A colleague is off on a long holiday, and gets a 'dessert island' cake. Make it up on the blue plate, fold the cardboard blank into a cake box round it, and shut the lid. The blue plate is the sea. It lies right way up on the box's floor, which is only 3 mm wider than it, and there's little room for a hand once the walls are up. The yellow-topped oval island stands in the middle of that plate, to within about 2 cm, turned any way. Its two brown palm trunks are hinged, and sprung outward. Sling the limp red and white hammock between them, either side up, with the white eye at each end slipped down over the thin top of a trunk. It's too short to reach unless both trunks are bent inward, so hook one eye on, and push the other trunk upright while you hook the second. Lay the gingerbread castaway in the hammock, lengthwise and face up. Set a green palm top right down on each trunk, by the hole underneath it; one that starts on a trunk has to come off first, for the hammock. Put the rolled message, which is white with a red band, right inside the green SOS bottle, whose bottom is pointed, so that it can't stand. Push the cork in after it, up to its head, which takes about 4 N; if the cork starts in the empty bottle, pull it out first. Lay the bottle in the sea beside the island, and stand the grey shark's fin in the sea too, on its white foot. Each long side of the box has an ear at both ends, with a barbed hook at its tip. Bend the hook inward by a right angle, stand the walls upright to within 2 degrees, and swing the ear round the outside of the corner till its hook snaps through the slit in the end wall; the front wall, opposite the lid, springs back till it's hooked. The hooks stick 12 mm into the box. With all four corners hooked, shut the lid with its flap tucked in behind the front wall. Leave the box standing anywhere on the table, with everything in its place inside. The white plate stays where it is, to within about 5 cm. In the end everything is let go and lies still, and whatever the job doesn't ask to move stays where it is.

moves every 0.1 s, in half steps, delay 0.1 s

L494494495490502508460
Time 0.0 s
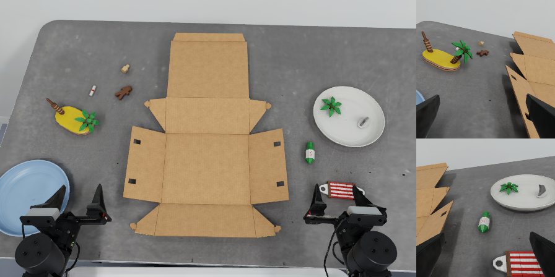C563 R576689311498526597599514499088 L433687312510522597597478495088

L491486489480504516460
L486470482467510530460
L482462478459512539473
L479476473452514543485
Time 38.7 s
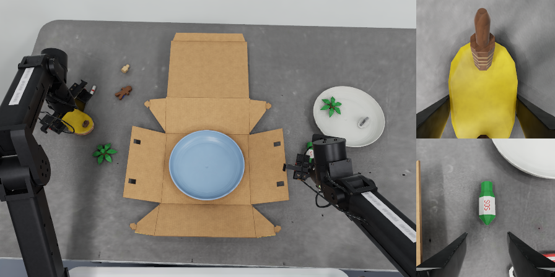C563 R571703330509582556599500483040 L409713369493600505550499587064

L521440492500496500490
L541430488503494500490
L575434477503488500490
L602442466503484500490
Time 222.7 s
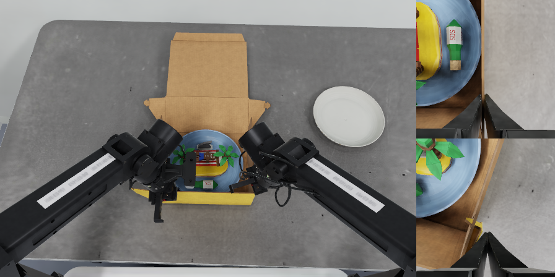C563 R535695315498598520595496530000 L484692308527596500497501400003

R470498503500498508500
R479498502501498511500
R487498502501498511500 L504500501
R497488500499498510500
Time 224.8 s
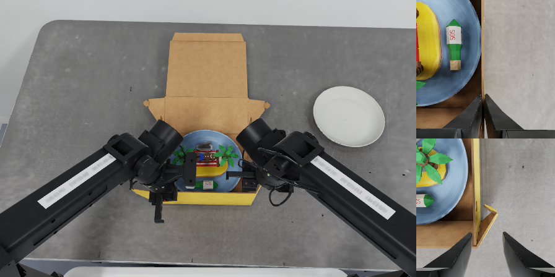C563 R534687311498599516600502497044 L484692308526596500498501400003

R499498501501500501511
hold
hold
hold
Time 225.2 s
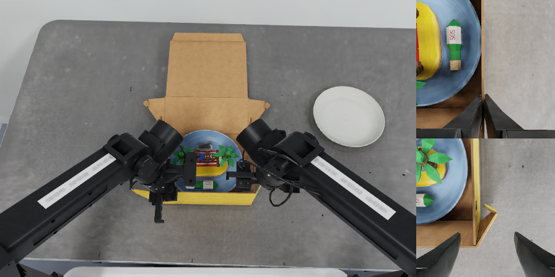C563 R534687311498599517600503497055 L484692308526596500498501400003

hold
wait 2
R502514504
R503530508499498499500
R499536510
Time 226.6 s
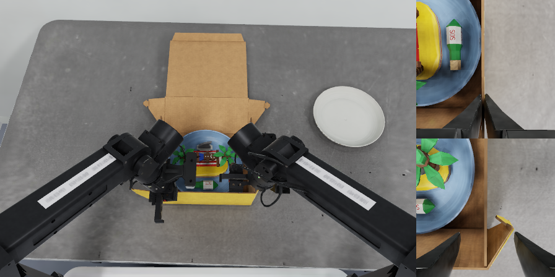C563 R531694313498599516600502498055 L484692308526596500498501400003

R501500501500500500460
R500500500500500500460
R493500499500500503478
R497500497499500501494
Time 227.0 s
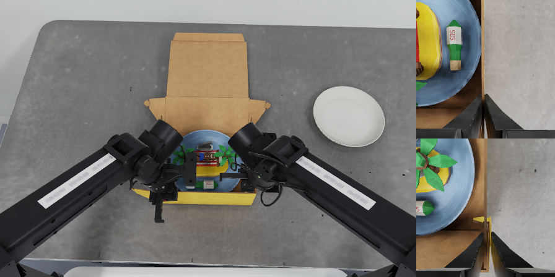C563 R531694313498598517600502497005 L484692308527596500497501400003

R500500497499500501495
R500500497499500501495
R500500497499500501495
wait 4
L499500499499498501514
L499500499499500501512
L496502499500500503509
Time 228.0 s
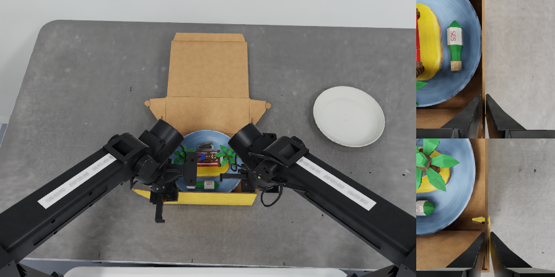C563 R531694313498598517600502498005 L485691308528596500497501400013

L491506498
L491506498
L491506498
L491506498
L490506499
L490506499
L491506498
L491506498
L490506499
L490506499
L491506498
L491506498
L490506499
L490506499
L491506498
L491506498
L490506499
L490506499
L491506498
L491506498
L491506498
L490506499
L490506499
L491506498
L491506498
L490506499
L490506499
L491506498
L490482496499498504500
L489458498499496504500
L467460497499470504500
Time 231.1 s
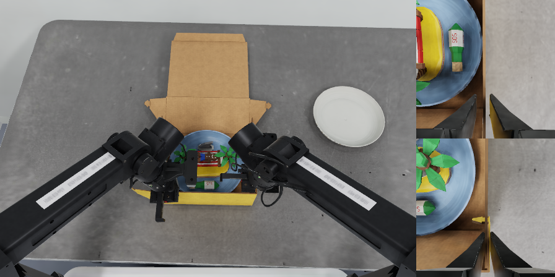C563 R531694313498599517600502497005 L485687308529596501498502400013

L445480495495446506500
L432500495493430507500
L430510496493424507500
L432512497495422509500
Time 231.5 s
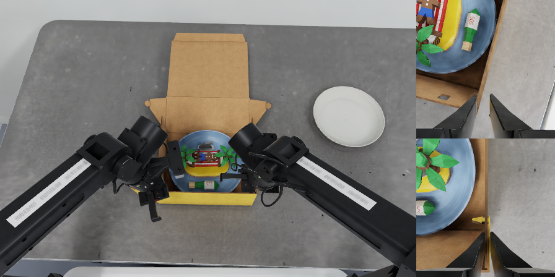C563 R531694313498599517600502497005 L477684307527596507529500404013

L432512500496422507500
L432512500496422507500
L431510502497422506500
L435510500497428506500
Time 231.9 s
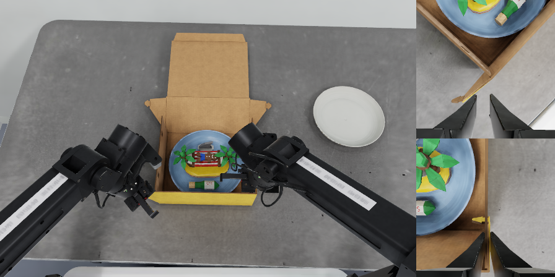C563 R531694313498599517600502497005 L466685307519597516570498429013

L439508499497434506500
L453508498496452507500
L464508497496468507500
L479508497497484506500
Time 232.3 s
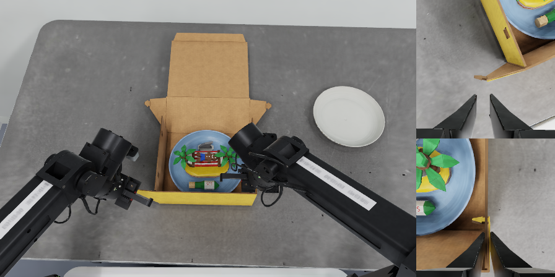C563 R531694313498599517600502497005 L459685307512597520590497457013

L484506496500492506500
L489506498500496506500
L489506501500498506500
L489506501500498506500
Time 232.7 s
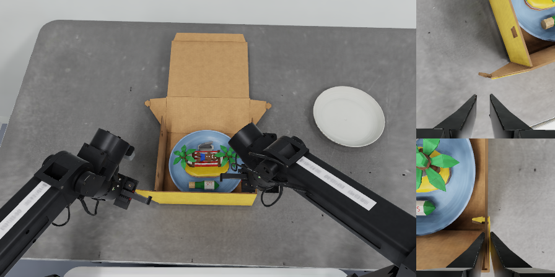C563 R531694313498599517600502497005 L458685307511597520592497462013

L490506499500498506500
L490506499500498506500
L489506501500498506500
L489506501500498506500
L490506499500498506500
L490506499500498506500
L489506501500498506500
L489506501500498506500
L490506499500500506500
L490504499500500506500
L490504499500498506500
L490506499500498506500
L489506501500498506500
L489504501500498506500
L490504499500500506500
L490506499500500506500
L490506499500498506500
L490504499500498506500
L489504501500498506500
L489504501500500506500
L490504499500500506500
L490506499500498506500
L490504499500498506500
L490504499500498506500
L490504499500500506500
L489504501500500506500
L489504501500498506500
L490504499500498506500
L490504499500498506500
L490504499500500506500
L490504499500500506500
L490506499500498506500
L490504499500498506500
L490504499500498506500
L490504499500500506500
L489504501500500506500
L490504499500498506500
L490506499500498506500
L490506499500498506500
L490504499500500506500
L489504501500500506500
L490504499500498506500
L490504499500498506500
L490506499500498506500
L490506499500500506500
L489504501500500506500
L489504501500498506500
L486524509499498510487
L482544519499496513487
L484554518501498511500
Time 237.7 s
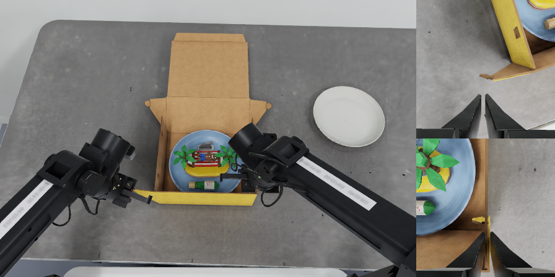C563 R531694313498599517600502497005 L457689308509598518593499463000

L489552512502498507500
L496532516
L500516521
L505506521
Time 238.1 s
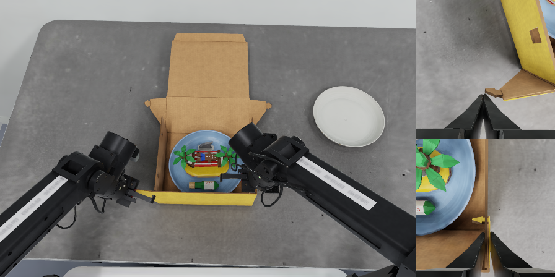C563 R531694313498599517600502497005 L458696310508598518593499463000

L511502521
L509500517
L506500511
L494502503
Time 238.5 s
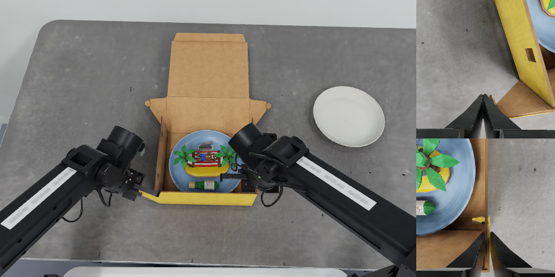C563 R531694313498599517600502497005 L460696313508598519593500464000

L486504498
L478500480
L474498463
L491500462499500507500
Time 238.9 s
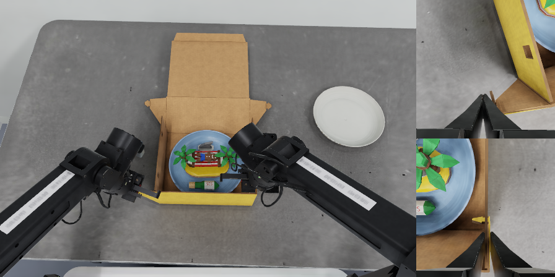C563 R531694313498599517600502497005 L459694310508598520593500464000

L509502470499500507500
L518504481500498506500
L518504489500496506500
L506506497500496506500
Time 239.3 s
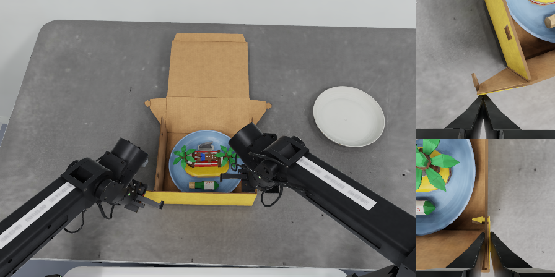C563 R531694313498599517600502497005 L463694306508598519593499463000

L496504502500496506500
L490502505502498507500
L490502505502498507500
L489502503503498506500
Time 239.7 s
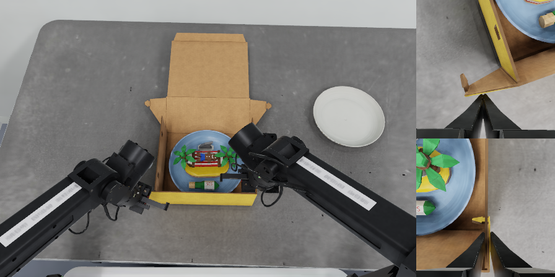C563 R531694313498599517600502497005 L464695306508598518593500463000

L490502502503498506500
L490502502503498506500
L487504502500498506500
L487504502500498506500
